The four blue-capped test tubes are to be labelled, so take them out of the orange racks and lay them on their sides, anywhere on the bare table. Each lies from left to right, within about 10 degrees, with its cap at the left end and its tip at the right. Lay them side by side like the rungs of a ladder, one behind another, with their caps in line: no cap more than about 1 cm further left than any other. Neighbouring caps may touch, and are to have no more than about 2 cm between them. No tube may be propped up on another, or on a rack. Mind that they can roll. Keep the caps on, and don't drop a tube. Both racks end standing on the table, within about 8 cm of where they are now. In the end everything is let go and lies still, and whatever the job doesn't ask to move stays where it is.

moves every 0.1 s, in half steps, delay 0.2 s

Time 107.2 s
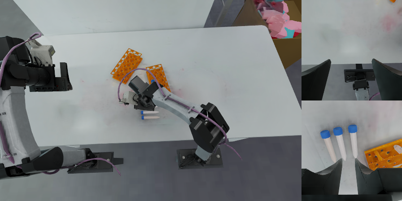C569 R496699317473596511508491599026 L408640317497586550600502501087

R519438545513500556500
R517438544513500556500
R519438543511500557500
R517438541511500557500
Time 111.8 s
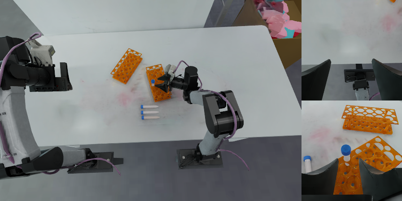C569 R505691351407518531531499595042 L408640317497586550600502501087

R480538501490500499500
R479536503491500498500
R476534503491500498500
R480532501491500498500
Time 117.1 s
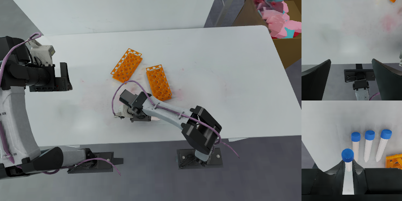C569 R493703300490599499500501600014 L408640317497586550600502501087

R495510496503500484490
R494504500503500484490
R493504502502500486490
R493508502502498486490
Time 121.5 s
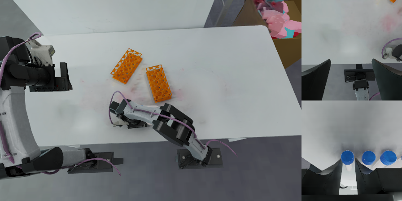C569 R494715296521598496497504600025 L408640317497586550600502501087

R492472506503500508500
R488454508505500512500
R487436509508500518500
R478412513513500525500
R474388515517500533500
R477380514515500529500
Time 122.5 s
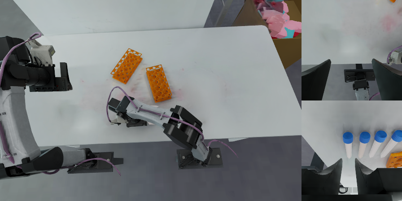C569 R493704296515599500497501600026 L408640317497586550600502501087

R478432513510500519500
R482440511510500519500
R482440511508500518500
R482442511508500518500
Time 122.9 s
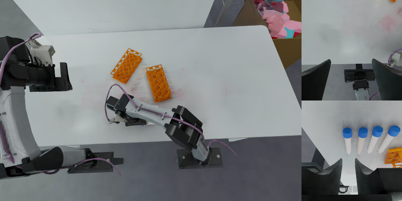C569 R493700297515599500497501600026 L408640317497586550600502501087

R482442511508500518500
R484448510508500518500
R492464506506500511500
R497484503
hold
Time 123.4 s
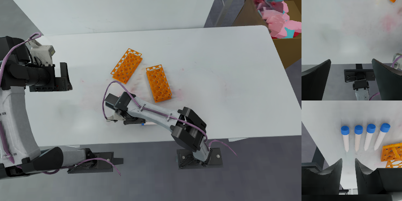C569 R490694298507600503497497600026 L408640317497586550600502501087

R501504498
R500504500
R500504500
R500504500
R500504500
R500504500
R500504500
R500504500
R500504500
R500504500
R500504500
R500504500
R500504500
R500504500
R500504500
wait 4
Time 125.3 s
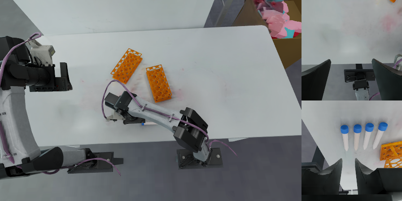C569 R490693298506600504497496600026 L408640317497586550600502501087

done
